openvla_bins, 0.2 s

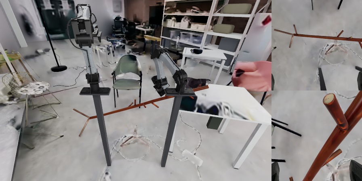R 252 5 1317, 26 23 94, 53 78 -34, 86. L -336 -398 1024, 0 51 86, 100 3 -1, 98. Camera 1518, 1 -85 -53

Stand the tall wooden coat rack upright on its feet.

124 141 137 131 133 134 221 128 128 128 128 128 128 255
